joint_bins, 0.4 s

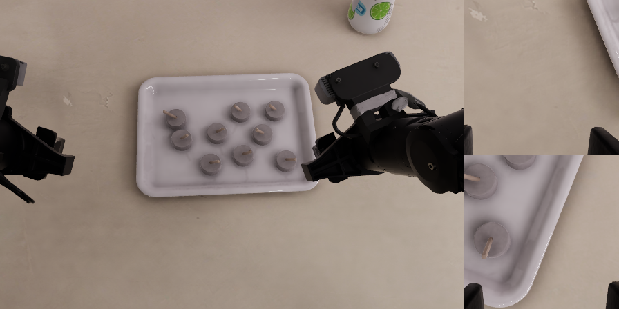R joints 29 91 -43 3 21 -3, 301 -143 112, 43 23 -88, 46 -89 0, 59. L joints -19 69 -37 3 31 -3, 273 230 139, 49 -14 -86, -27 -96 1, 59. Camera 6 -1 696, 42 -1 -91, 4 -100 3

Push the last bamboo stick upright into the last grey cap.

116 116 133 128 133 127 152 128 128 128 128 128 128 152
